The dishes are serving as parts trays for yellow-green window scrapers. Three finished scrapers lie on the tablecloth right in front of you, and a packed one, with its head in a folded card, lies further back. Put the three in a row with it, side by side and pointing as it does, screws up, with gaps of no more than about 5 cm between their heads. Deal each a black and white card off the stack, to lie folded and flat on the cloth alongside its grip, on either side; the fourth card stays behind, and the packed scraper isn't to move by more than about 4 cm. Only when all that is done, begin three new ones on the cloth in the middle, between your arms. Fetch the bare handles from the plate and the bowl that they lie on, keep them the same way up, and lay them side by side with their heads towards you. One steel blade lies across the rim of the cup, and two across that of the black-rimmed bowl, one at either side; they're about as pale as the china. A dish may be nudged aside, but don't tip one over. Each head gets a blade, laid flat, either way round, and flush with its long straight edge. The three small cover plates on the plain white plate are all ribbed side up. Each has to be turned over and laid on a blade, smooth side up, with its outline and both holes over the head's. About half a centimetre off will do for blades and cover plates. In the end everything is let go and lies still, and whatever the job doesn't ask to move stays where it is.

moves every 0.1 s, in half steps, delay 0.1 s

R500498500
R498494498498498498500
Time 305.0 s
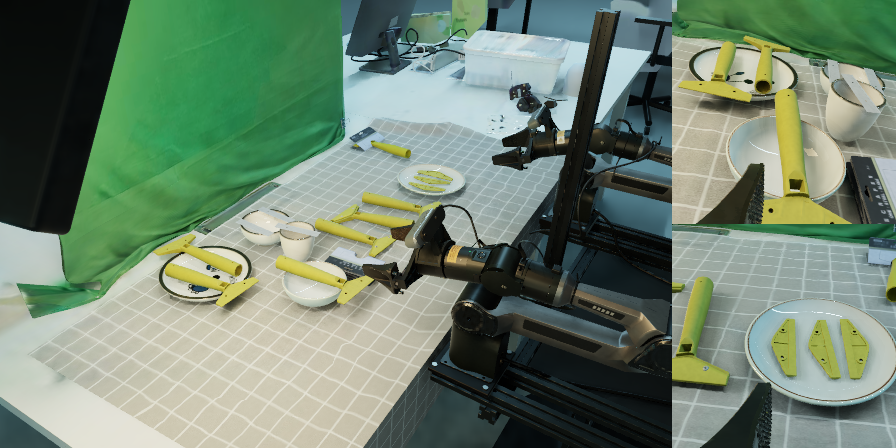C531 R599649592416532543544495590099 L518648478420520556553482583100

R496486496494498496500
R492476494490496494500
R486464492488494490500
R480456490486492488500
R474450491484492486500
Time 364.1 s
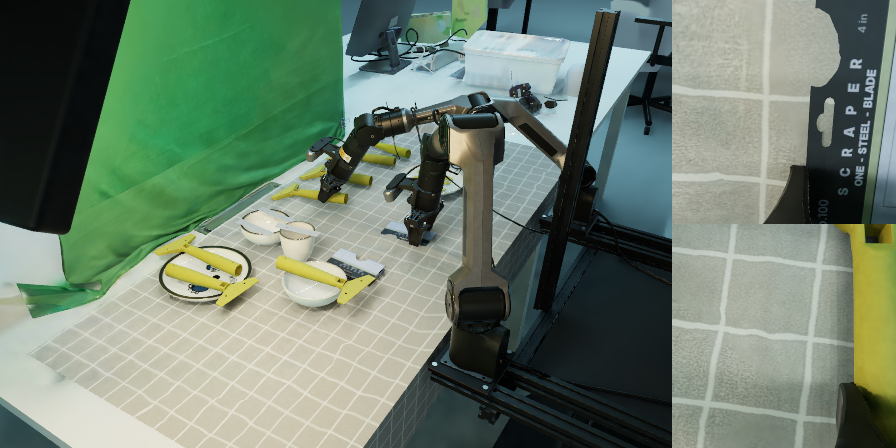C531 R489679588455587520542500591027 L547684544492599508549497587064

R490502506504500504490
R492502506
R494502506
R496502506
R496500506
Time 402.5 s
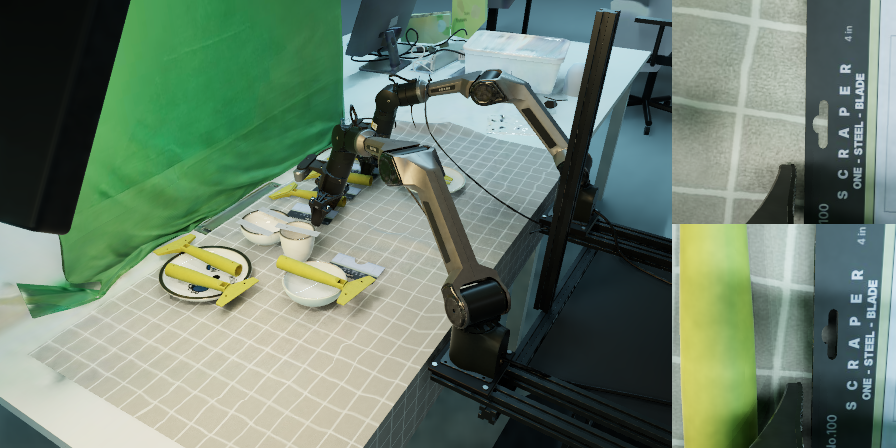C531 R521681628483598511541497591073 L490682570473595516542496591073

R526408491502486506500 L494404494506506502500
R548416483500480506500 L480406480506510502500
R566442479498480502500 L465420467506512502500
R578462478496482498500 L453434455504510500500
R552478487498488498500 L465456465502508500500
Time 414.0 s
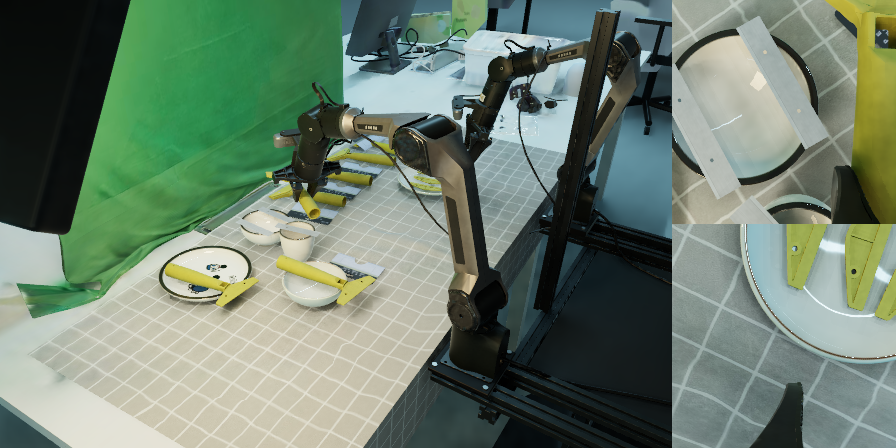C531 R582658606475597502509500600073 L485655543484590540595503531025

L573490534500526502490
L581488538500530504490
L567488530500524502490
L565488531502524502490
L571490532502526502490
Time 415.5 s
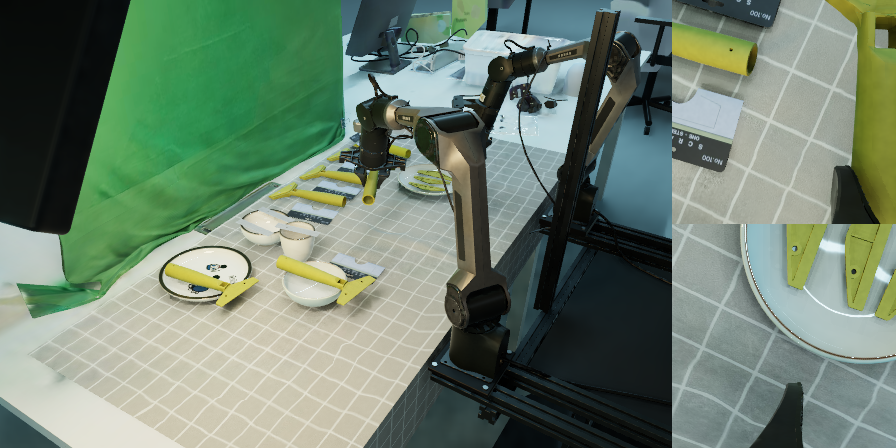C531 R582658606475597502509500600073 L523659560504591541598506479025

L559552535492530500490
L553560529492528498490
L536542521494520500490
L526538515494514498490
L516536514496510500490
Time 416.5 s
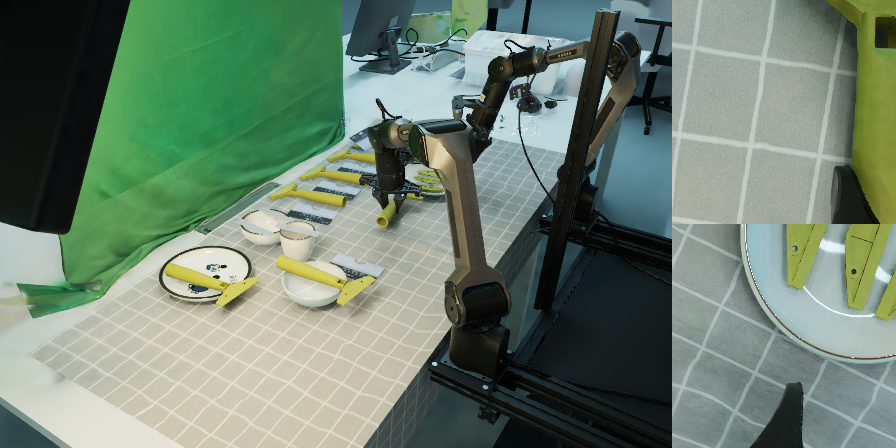C531 R582658606475597502509500600073 L534678565514595528591499458025

L506512508500504500490
L504512506
L504508506
L504508506
L506512504
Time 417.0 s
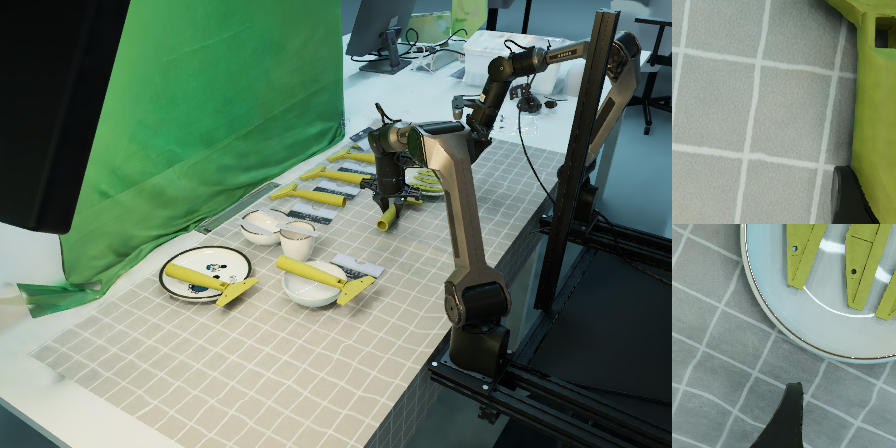C531 R582658606475597502509500600073 L533681566514595528590499457025

L506512504
L506508500
L506504500
L506502500
L506502500
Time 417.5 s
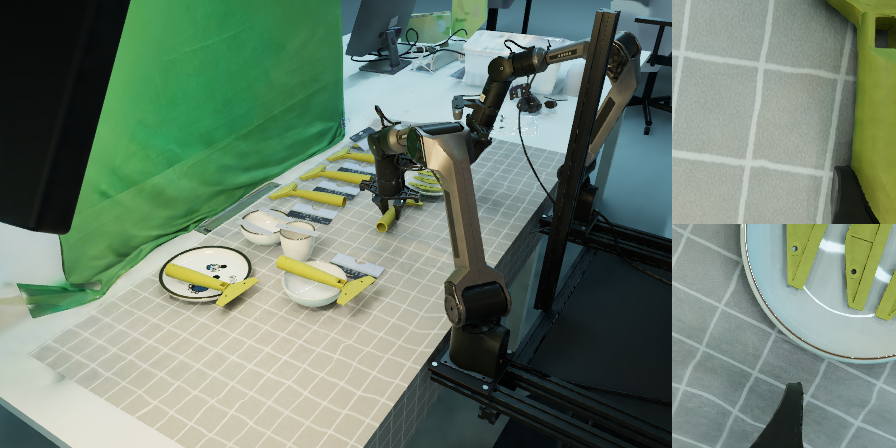C531 R582658606475597502509500600073 L534682566514595528590499457025

L506502500
L506500500
L506500500
L506500500
L504500500
L504500500
L504500500
L504500500
L504500498
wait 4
R500500500500500500480 L502498500500500500520
R500500500500500500480 L500498502500500500520
R500500500500500500491 L500498502500500500513
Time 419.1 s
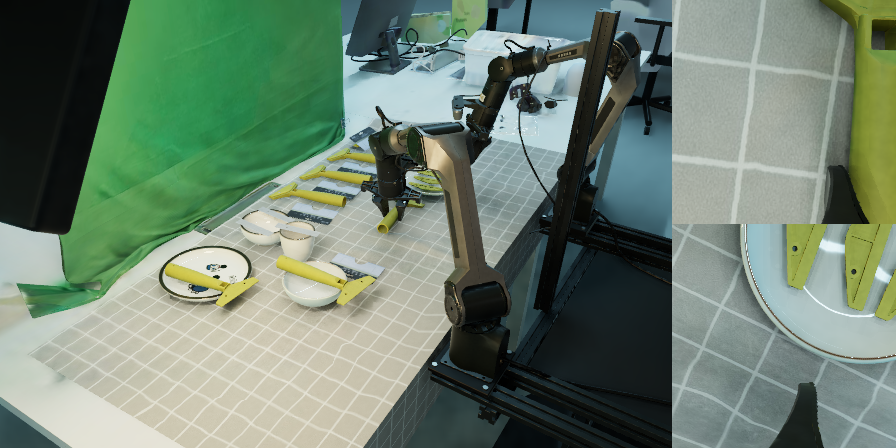C531 R582658606475597502509500600054 L534682566514595528590499457043

hold
hold
hold
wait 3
R488502490500490498500 L500480500
R476504481500480496500 L500462498
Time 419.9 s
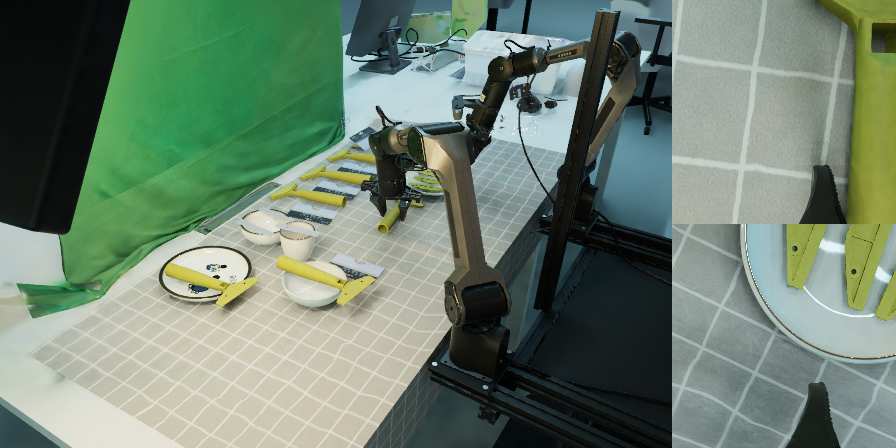C531 R582658606474597503509500600054 L534682566514595529590500457044

R465506471500468492500 L496436494502496500500
R461512465500462488500 L492416488506492502500
R471512471498468488500 L488424490506492504500
R477512473500470488500 L470432479504484504500
R477512473500468486500 L453440467504478504500
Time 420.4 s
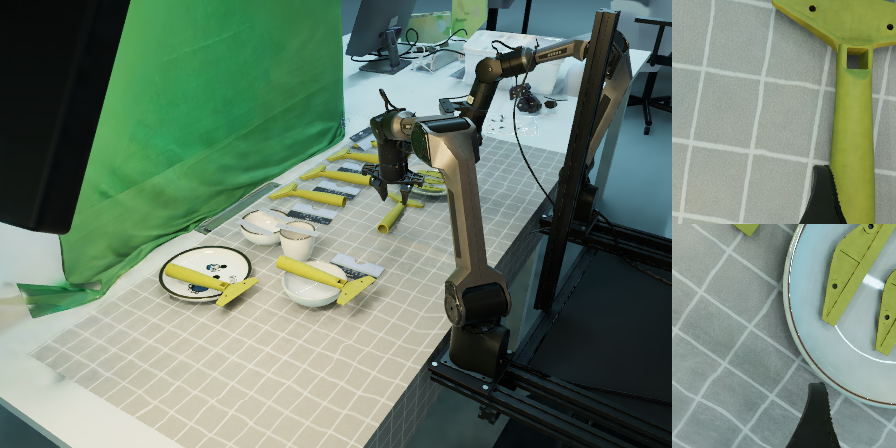C531 R573659600477597498487499599054 L533668565512594533592501461044

R475514471500468486500 L439440457502472502500
R473514469500466486500 L431454448500468502500
R473514467502464486500 L427470442496466500500
R473514469502466488500 L429482440494468500500
R473514469502466488500 L427490440492468498500
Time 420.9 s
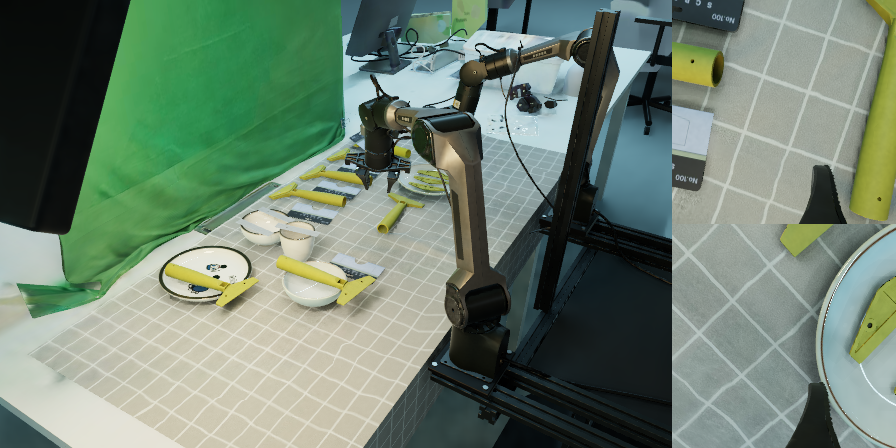C531 R566660594482598494468500595054 L521660558505593536598502479044

R471514469502466488500 L425492438492466498500
R471512469502466488500 L427496438492468498500
R471512467504464488500 L427498438492468498500
R469514467504464488500 L427500436492468498500
R471514467504466488500 L431500438494468498500
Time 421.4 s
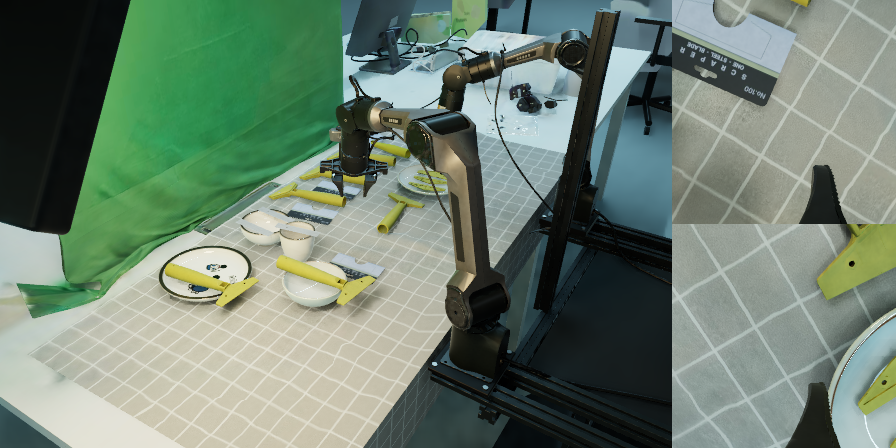C531 R557661586488599492447500584054 L504658547499594533600500503044

R469514467504466490500 L431500438494466498500
R467514465504466490500 L429500436494466498500
R467514467506466490500 L431500438494468498500
R465516465506466490500 L431500438494468498500
R465516465506464492500 L429498438494466498500
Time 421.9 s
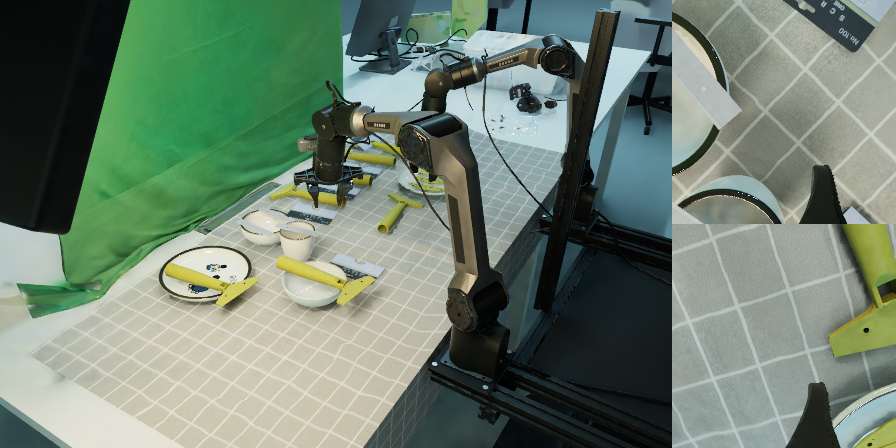C531 R548663580492599492431500573054 L492659538494595530597499523044

R465514465506466492500 L429498440496468498500
R463514463506466492500 L427498442496468500500
R461514461508466492500 L425502440496466500500
R463516463508466494500 L427504442496466500500
R469516467506470494500 L425504440496468498500
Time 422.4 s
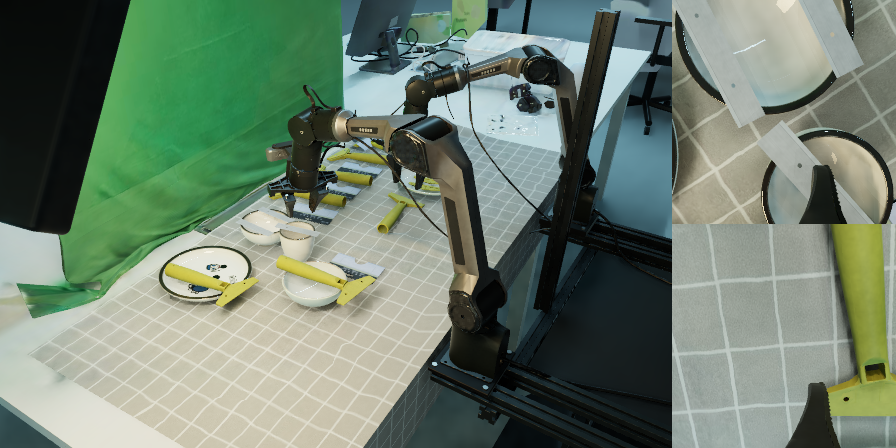C531 R537665571494600494416498554054 L476658526487595527589499547044

R475514473506474494500 L425504440496468498500
R477512477506476494500 L425504438496468500500
R490510486506484494500 L427504438496468500500
R502510494504490494500 L425506438496468500500
R508508500504494494500 L425506436496468500500
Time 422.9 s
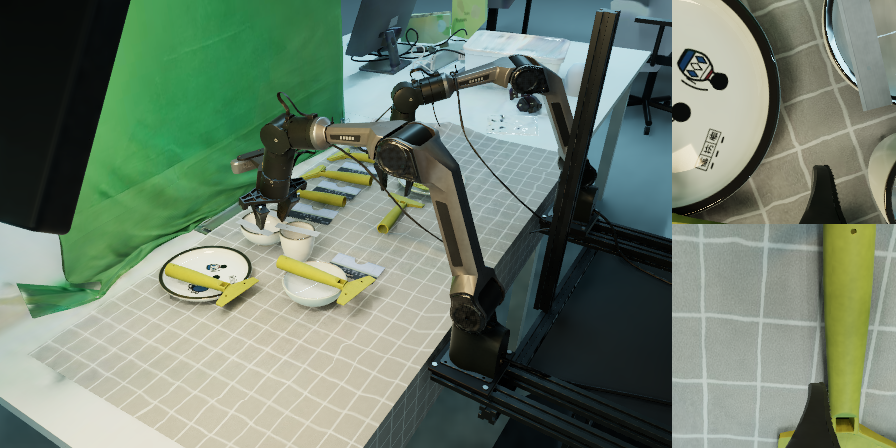C531 R533666567495600495411497545054 L462658517482595524578499563044

R508508500504496494500 L425508436498468500500
R510508500502496494500 L427510436498468500500
R510508500502496494500 L427510436498468502500
R510508500502496494500 L431510440498470502500
R510508500502498494500 L437510443498474502500
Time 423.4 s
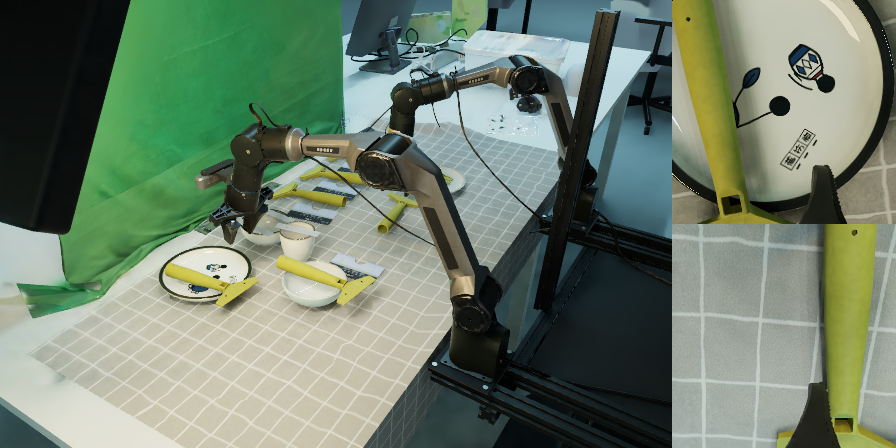C531 R533666567495600495411497545054 L447660506476595520563499578044

R510508500502498494500 L447510451498478500500
R510508500502498494500 L457510457498482500500
R510508500502498494500 L467508465498486500500
R510508500502498494500 L473506471496488500500
R508508500502498494500 L477506473496490500500
